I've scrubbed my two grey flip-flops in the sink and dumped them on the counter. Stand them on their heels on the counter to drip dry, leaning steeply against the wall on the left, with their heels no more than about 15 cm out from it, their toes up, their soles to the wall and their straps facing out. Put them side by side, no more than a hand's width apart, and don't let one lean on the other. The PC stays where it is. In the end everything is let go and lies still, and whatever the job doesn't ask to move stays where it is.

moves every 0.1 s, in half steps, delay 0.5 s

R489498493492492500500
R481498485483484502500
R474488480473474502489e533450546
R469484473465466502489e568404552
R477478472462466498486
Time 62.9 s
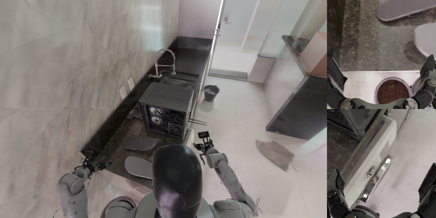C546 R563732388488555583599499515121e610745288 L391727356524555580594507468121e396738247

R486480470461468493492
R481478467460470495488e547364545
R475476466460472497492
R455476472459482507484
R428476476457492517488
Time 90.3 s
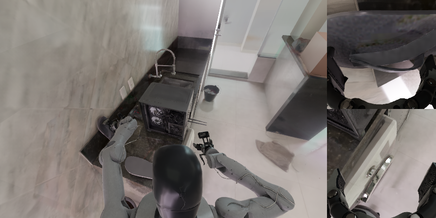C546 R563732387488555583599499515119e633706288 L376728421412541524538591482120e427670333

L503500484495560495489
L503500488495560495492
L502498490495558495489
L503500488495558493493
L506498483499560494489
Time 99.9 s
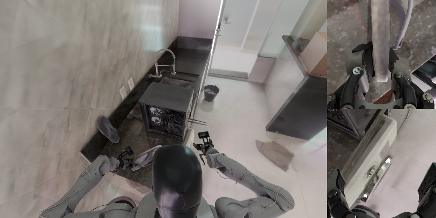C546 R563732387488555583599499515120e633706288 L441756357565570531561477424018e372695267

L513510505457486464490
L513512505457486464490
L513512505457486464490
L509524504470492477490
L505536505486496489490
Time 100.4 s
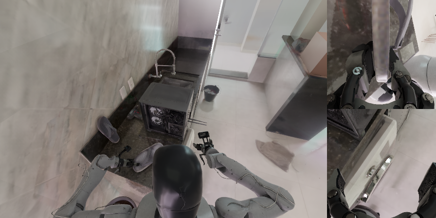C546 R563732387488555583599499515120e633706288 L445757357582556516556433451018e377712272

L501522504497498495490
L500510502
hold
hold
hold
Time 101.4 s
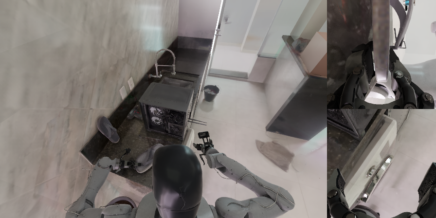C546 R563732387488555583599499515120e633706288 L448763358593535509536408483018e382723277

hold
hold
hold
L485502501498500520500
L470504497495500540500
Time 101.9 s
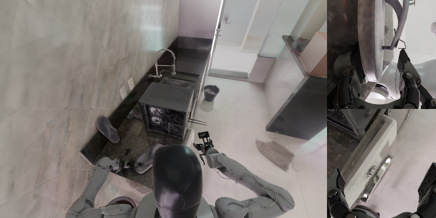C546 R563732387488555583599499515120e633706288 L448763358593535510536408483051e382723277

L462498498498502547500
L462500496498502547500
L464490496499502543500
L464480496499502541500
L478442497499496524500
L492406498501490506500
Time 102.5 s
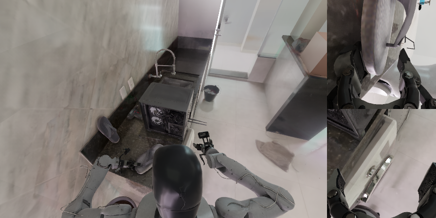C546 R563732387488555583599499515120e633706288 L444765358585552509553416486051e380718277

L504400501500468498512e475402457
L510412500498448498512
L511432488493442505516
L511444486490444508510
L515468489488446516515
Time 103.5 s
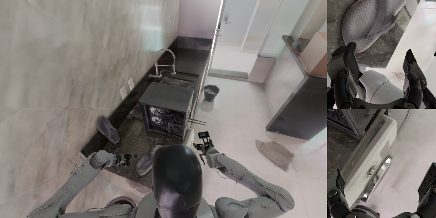C546 R563732387488555583599499515120e633706288 L438738359553577536572437529071e373677265

L506490508488498516500e512416556
L526530514469484528512e542364632
L543570520453472543512e589322708
L534584520447468554516e619298728
L505592522448464566510e648280720
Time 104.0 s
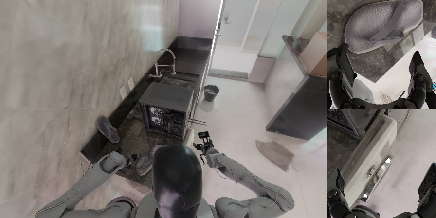C546 R563732387488555583599499515120e633706288 L444743359530586540566451557088e372688273

L454578522460464571506e639286664
L416554528474468568500e622314603
L409522531491474549500e582374547
L450496524503490521500
L493498503
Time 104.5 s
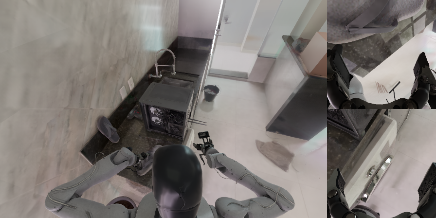C546 R563732387488555583599499515120e633706288 L462748359535590527563456564104e377683288

hold
hold
hold
hold
L502522500498496500500
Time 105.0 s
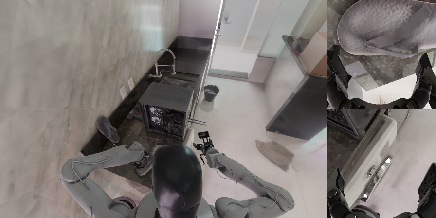C546 R563732387488555583599499515120e633706288 L454756362503599516562486577108e393658307

L506544501500494500500
L505558497498492500500
L505558495498492502500e526508530
L502546498e525502526
L500536500
L498522502
L498514500
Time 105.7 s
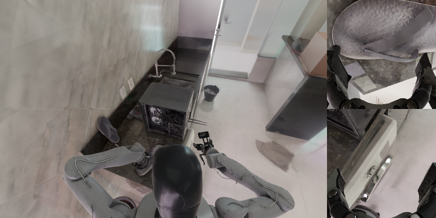C546 R563732387488555583599499515120e633706288 L455761363503599517559485579108e395659310

L500506502
hold
hold
hold
hold
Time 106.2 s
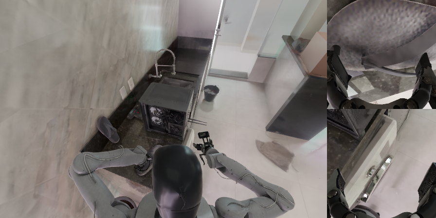C546 R563732387488555583599499515120e633706288 L455770363501599516557486581108e399660315

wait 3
L500500500500500500460
L500498500500500500460
L500498500500500500460
L502494502503498497460
L498496498500500498460
L498496498500500500460e507484497
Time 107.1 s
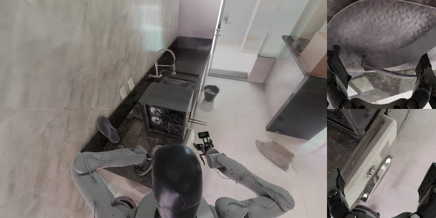C546 R563732387488555583599499515120e633706288 L455770363501599516557486581097e399661315

L500496500500500500460e512482501
L500494500500500500460
L500478502
L500464500
L479436510500508510490
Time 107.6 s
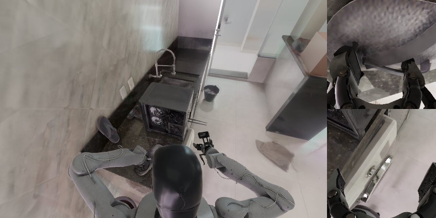C546 R563732387488555583599499515120e633706288 L455770363502599516557486581064e398660314

L458414515499516522490
L433408532500522535490e527434473
L418416537501528543490e556416478
L407420539500530547490
L404418536499532549490
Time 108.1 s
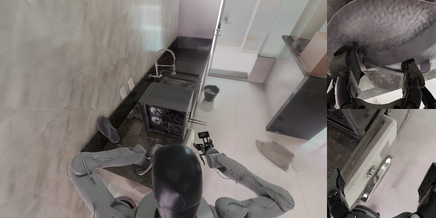C546 R563732387488555583599499515120e633706288 L454765362501599514558488580064e400656312

L402412535499532549490e591422467
L405412532499530549490e579438467
L407410530501532549490
L412412527500534547490
L410420517496534546490
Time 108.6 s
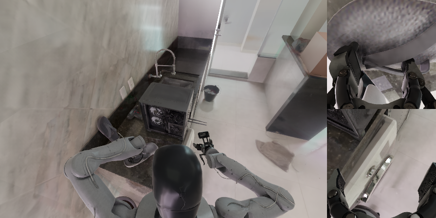C546 R563732387488555583599499515120e633706288 L434744369468593515578517561064e412638306

L408428510496532546490e572466463
L396456499491528547490e566480482
L383474492487526550490
L376498487481522549490
L372510488479520549490
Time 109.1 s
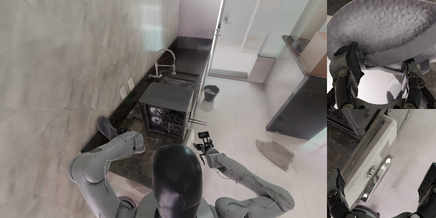C546 R563732387488555583599499515120e633706288 L414726375441576527580548537063e428626299

L380514498483514537490
L390514508488510526490
L420508517495504513490
L446508514
L471502512
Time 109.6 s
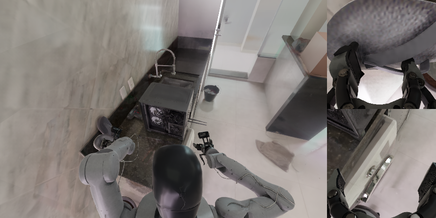C546 R563732387488555583599499515120e633706288 L387718377423551540559580511063e439624299

L483498504
L492496500
L494494501
L494494499
L494494499
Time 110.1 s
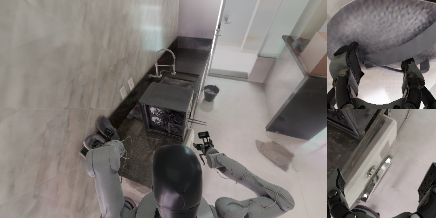C546 R563732387488555583599499515120e633706288 L367722380419541542546589501063e437630308

L498496500
hold
hold
hold
hold
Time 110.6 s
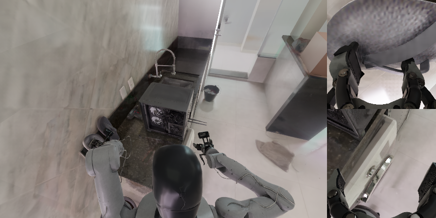C546 R563732387488555583599499515120e633706288 L366722380419541541546589501063e436630309

hold
L487504503
L476508505498502502490
L470514504
L472516504498502502490
L479514503
L485516503
L493510503
L498508500
L500504500
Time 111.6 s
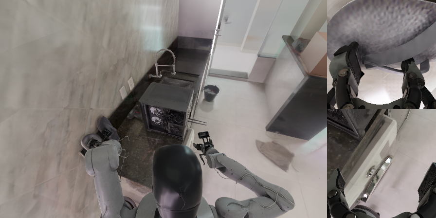C546 R563732387488555583599499515120e633706288 L362723381419541542545589501063e434632310

L500504498
L500504498
L500504498
L500504498
hold
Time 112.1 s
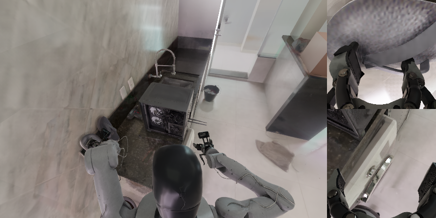C546 R563732387488555583599499515120e633706288 L359724382419540542545589500063e433633311

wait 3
L502506500500500500540
L504512501500500500540
L506520499498500500540
L513534495497500497523
L519508490498498498508
L530494484
L548474478
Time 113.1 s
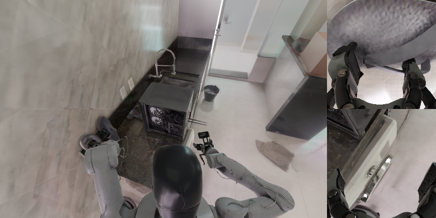C546 R563732387488555583599499515120e633706288 L359724382418539542544590501076e433633312

L559466472
L574456482
L581450494
L588444509
L589444516
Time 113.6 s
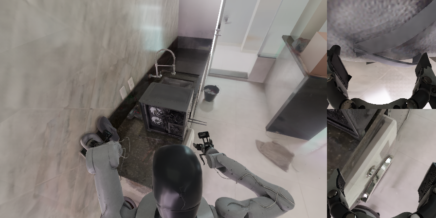C546 R563732387488555583599499515120e633706288 L365726379418541541545589499107e436632310

L574452519
L558460517
L529478507
L511490505
hold
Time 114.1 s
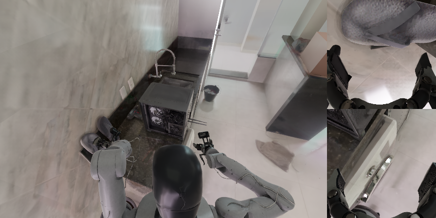C546 R563732387488555583599499515120e633706288 L382715376418541540545589499107e446626302

hold
hold
hold
hold
hold
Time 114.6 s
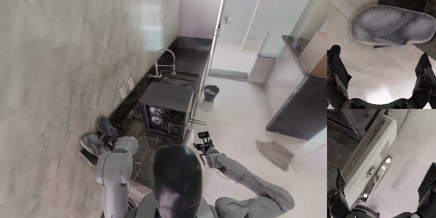C546 R563732387488555583599499515120e633706288 L391709379419541541545589499107e452624298

hold
hold
hold
hold
hold
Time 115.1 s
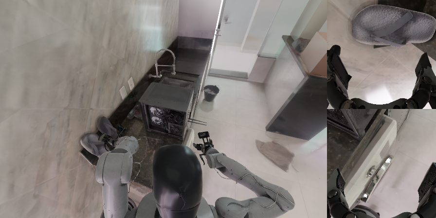C546 R563732387488555583599499515120e633706288 L391709379419541541545589500107e452624298

hold
hold
hold
hold
hold
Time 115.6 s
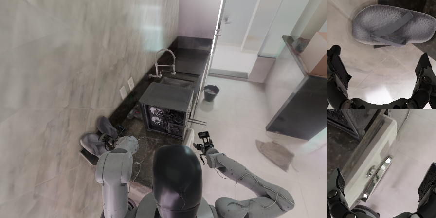C546 R563732387488555583599499515120e633706288 L391709379419541541545589500107e452624298

done
